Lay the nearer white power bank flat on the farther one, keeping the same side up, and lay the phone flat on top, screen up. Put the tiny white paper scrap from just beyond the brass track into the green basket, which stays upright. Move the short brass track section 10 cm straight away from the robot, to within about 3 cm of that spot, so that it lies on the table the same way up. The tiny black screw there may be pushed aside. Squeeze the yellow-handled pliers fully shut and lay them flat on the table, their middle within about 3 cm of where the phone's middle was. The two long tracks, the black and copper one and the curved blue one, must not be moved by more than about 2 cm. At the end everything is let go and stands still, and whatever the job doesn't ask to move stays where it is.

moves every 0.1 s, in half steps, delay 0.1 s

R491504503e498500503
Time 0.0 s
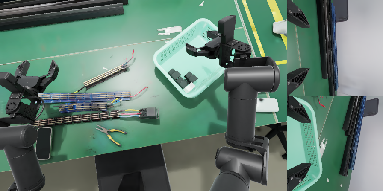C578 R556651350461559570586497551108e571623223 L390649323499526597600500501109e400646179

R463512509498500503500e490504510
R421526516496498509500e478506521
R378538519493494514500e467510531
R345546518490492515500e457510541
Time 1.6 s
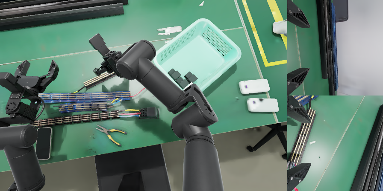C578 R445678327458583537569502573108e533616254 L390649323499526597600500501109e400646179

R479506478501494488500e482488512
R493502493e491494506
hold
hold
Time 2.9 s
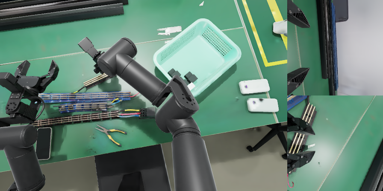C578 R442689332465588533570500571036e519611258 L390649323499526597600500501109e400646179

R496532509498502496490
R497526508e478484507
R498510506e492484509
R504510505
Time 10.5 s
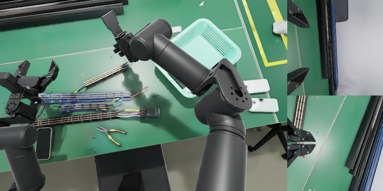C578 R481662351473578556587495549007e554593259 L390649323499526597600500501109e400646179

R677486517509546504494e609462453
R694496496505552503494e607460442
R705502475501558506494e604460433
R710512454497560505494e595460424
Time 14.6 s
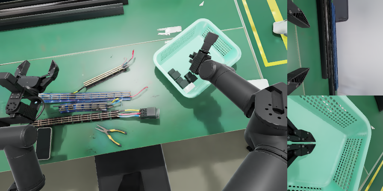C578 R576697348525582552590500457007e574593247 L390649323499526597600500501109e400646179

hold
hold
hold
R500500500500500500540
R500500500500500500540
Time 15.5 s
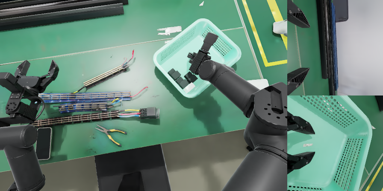C578 R576696346525582551590499457068e576591246 L390649323499526597600500501109e400646179

R495426472502500501530
R493402464502500501517
R490390462502500501507
R487388462
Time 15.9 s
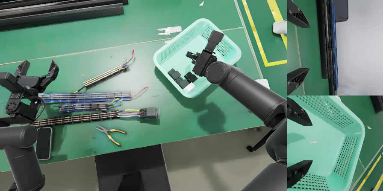C578 R575680338525582551590499457098e584584238 L390649323499526597600500501109e400646179

R488410472
R492432480
R497464491
R498484499
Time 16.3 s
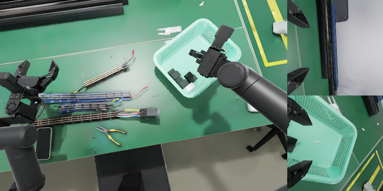C578 R573666333525582551590500457098e590578231 L390649323499526597600500501109e400646179

hold
hold
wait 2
L515500506500504500500e498500506
L559498523499518502500e490496525
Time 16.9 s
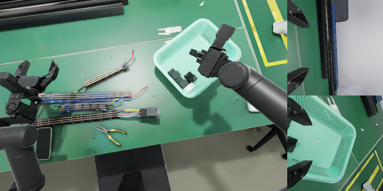C578 R573666333525582551590500457098e590578231 L391649324500526597600500500109e400646181

L617496541495538504500e481492550
L662498547493554507500e472484573
L688504541489564512500e465474587
L691522521484568520500e460464598
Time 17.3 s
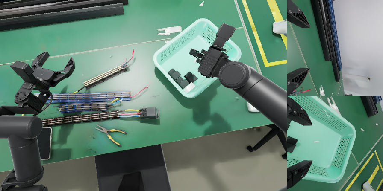C578 R573666333525582551590500457098e590578231 L422650331532532589594503465109e395642192

L671540498476570528500e456452603
L631560475472566534500e453442601
L574572463469558539500e453432594
L520582456465548541500e455428583
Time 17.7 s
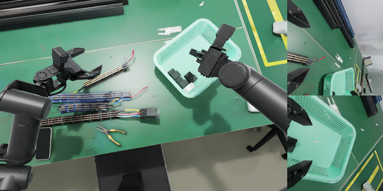C578 R573666333525582551590500457098e590578231 L450664324559561552562507422109e386630212

L470576458465536541500e459426571
L437562464469524539500e463430557
L421546473472516534500e470438545
L428530482478508526500e477452533
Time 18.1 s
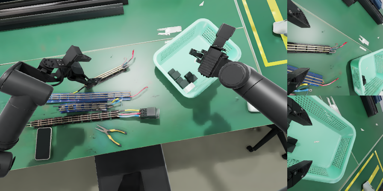C578 R573666333525582551590500457098e590578231 L441676317550582528547501412109e380620222

L448514494487502515500e486470517
L477504499495502507500e493488507
L493500500
hold
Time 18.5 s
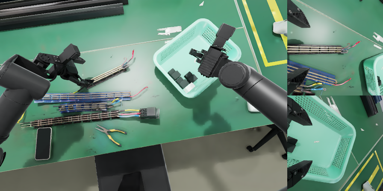C578 R573666333525582551590500457098e590578231 L435678316545587522545499411109e378615226

hold
hold
L503516502502500501460
L512530503502500501460
L526554501498502499460
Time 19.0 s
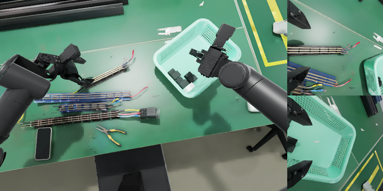C578 R573666333525582551590500457098e590578231 L436680317544587523546501411087e379616226

L530562501498502499460
L518546498497502501476
L514536500497502501486
L515534506500500500495
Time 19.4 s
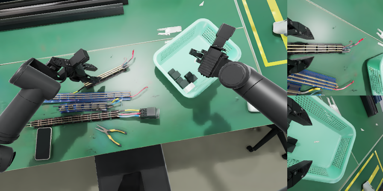C578 R573666333525582551590500457098e590578231 L440689317545587522544500410050e384619227

L518532505
L514528500
L509522501
L507518500
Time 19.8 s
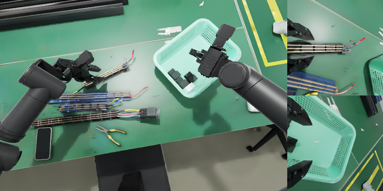C578 R573666333525582551590500457098e590578231 L443694318545587522544500410049e387620228

L509516501
L509516501
L509516501
L506516502
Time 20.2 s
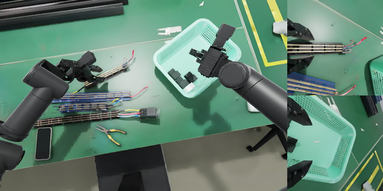C578 R573666333525582551590500457098e590578231 L444696319545587522544500410049e389620228

L507514500
L504510498
L504504498e498494503
Le495494504
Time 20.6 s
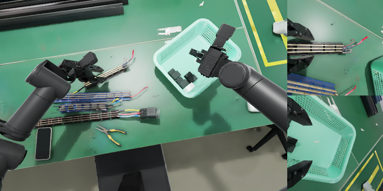C578 R573666333525582551590500457098e590578231 L445698319545587522544500410049e390620229

hold
hold
hold
hold
L500502500500500500460
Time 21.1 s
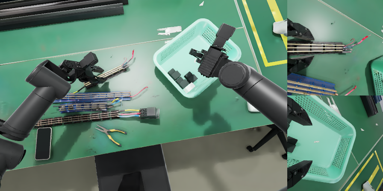C578 R573666333525582551590500457098e590578231 L445698319545587522544500410049e390620229

L500502500500500500460
L500500500500500500462
L500500500500500500475
L500500500500500500475
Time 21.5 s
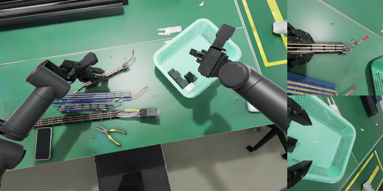C578 R573666333525582551590500457098e590578231 L445698319545587522544500410027e390619229

L500500500500500500475
L499486504
L499472509
L501468534509500504490
L503472553515502506490
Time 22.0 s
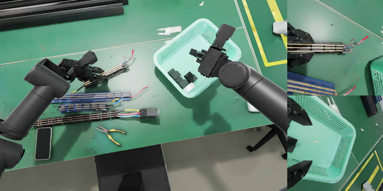C578 R573666333525582551590500457098e590578231 L444695321543587524545502411027e390618230

L503482541511502505490
L501496534509500504490
L501504537511500505490
L502504533509500504490
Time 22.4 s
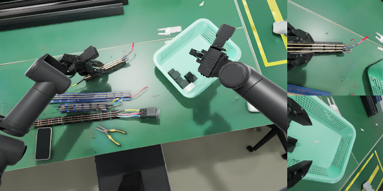C578 R573666333525582551590500457098e590578231 L445694329541586530544511411027e393617233

L502502528508500503490
L499500523507500505490
L500504514e507486512
L502506511e505486511
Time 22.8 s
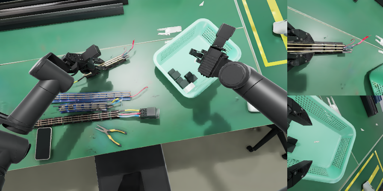C578 R573666333525582551590500457098e590578231 L445695333539586534544515411027e396616234

L498510511
L498510511
L502508508
L500502507
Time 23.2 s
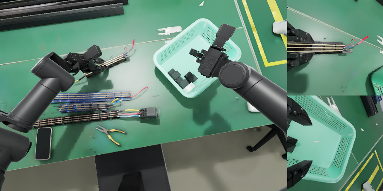C578 R573666333525582551590500457098e590578231 L445697335539586534543515411027e398614236

hold
hold
hold
L500500500501500498515
L500500500501500498515
